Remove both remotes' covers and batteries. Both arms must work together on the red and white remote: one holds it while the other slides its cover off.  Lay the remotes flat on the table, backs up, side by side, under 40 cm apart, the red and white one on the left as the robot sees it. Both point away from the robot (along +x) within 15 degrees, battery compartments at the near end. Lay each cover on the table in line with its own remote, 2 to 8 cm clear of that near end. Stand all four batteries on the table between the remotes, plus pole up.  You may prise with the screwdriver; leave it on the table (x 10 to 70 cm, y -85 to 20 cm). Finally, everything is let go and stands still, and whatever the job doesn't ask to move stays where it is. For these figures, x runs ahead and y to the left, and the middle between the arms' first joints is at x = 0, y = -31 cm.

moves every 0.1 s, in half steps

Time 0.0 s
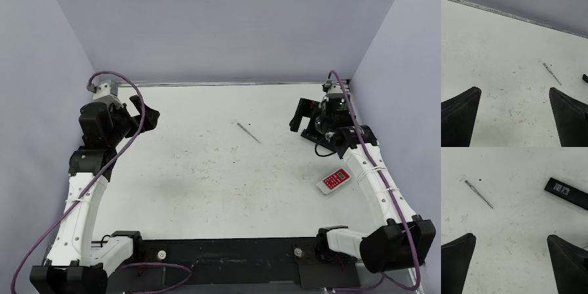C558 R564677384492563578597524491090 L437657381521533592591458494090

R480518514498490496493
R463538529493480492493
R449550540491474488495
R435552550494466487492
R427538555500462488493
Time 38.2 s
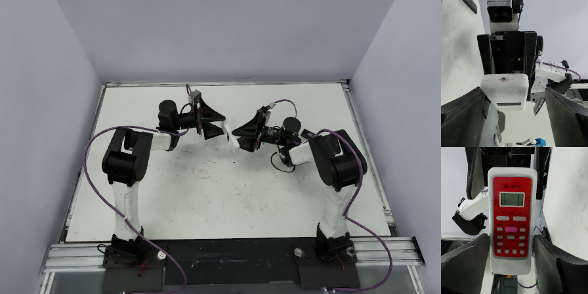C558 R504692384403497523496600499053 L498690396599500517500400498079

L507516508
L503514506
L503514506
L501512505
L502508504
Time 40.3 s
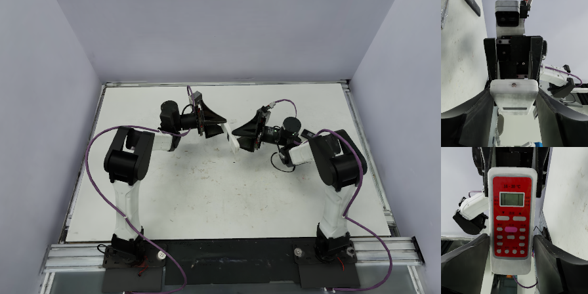C558 R504692384403496523496600500053 L499692397598501519501400500054

R500500500500502500523
R500500500500502500523
R500500500500502500520
L501496498
L501496498
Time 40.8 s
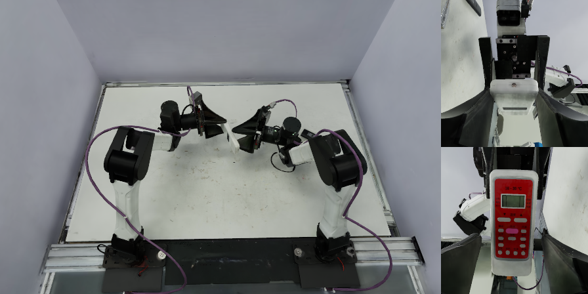C558 R504692384403496524496600500075 L499692397598502519502400501054

R500500496 L501496498
R500500496 L500496500
R531502499 L500496500
R560504500499500497500 L500496500
R585508500 L500496500
R574506496 L501496498
R568504481506494494500
R568502470511488493500
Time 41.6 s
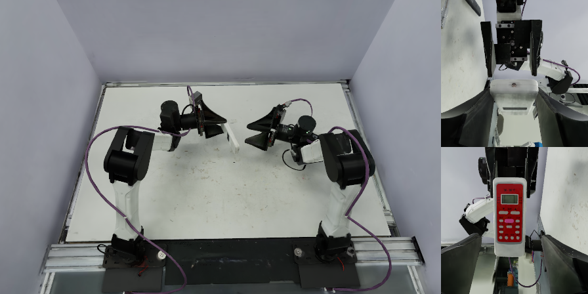C558 R518693388404498529497600499075 L499692397598502519501400501054

R569504463515486490500
R558510462525488484500 L498510496491494511490
R535520455532488477500 L498522492483488522490
R513526445540484470500 L498532487472484533490
R505530443544482467500 L501540487467482539490
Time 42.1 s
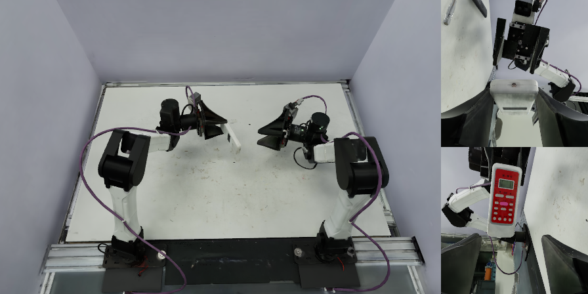C558 R527693385404504527509598517075 L499691395597510524509401506054

R507538447543484465500 L499558486460480542490
R509546448540486465500 L496574484455480546490
R509548448540486465500 L494580483453480547490
R511544453542488466500 L492574482453480547490
R510542455542488466500 L494562483458480545490
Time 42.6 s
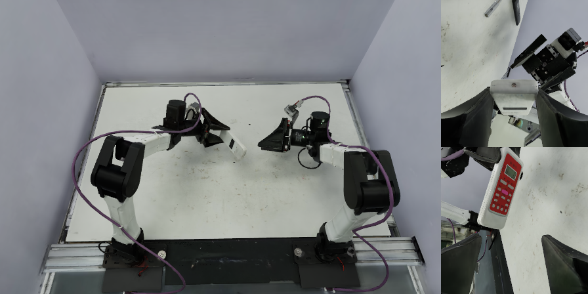C558 R529698378405517525527586543075 L499701392587540530531410532054

R509540457545490466500 L495548485461480544490
R510540455545490466500 L494538487464480544490
R507540451543488465500 L494536487462480543490
R505542450542488466500 L491538483462480543490
R504544452540488465500 L489542482460480542490
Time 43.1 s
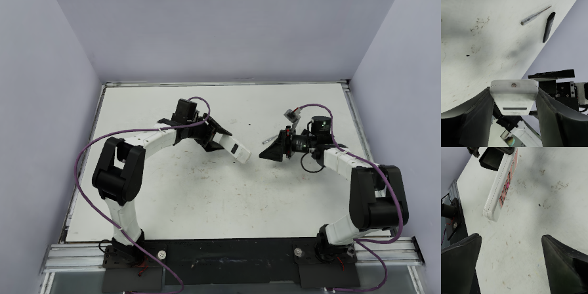C558 R531701373409529529541564565075 L499707389570566529547428551054

R504546452540488465500 L489544480457478543490
R505542455542488466500 L489548480456478542490
R506540457542488466500 L490556478452476544490
R508540458542488466500 L487572474449476545490
R508540461543490465500 L485580471446474547490
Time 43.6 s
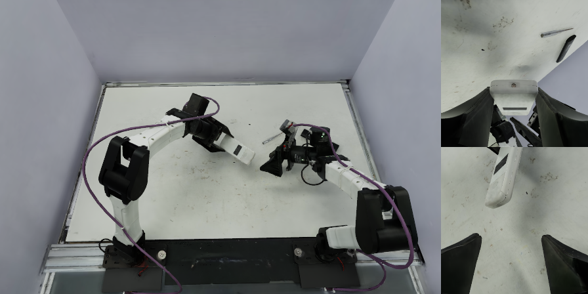C558 R533706367415538535548534581075 L500710387550583523553449568054

R508540461543490465500 L480580466446474547490
R508540461542490466489 L480574466447474548490
R509538464542490466489 L481568464447474548490
R507530476530492476492 L479568460447474548490
R502522488519494483500 L476568457446474550490
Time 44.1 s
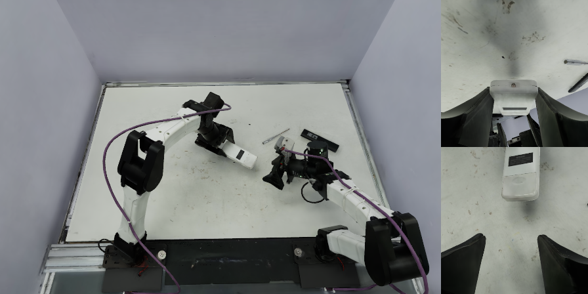C558 R535711361421545542549504587064 L500717385527596509552478583054

R499514497509496492500 L474558457455480539490
R497514494505496496500 L472546464465486529490
R493512492501494498500 L473548466473490519490
R493512489500494500500 L480554475479494513490
R478516499500494500500 L485564482482494511490
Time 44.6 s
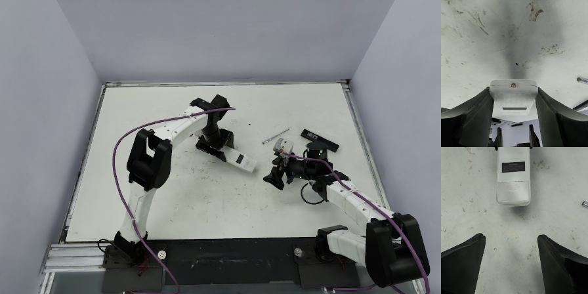C558 R535712361422546543549500587064 L499720382517598501548491587054

R466524508 L485578482482496511490
R470520513 L486574480482496511490
R473520519 L488574481482498511490
R476512521498506503500 L487568483483498509490
R472512521498504503500 L487566483483498509490
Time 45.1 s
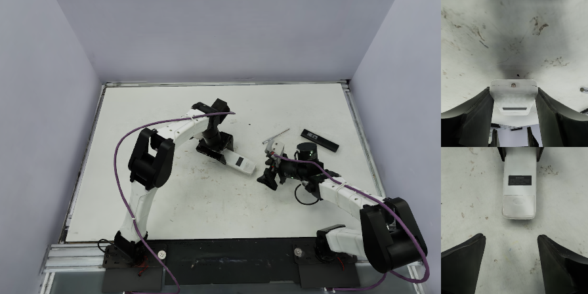C558 R529716363421547541545498589064 L499726382516599500548492587054

R479510516497504505500 L486562480483498509490
R484506516497506505500 L487556479483498509490
R486502517498506503500 L486550480483498509490
R482504515498504503500 L486546480483498509490
R481508512495504504500 L484544479483498509490
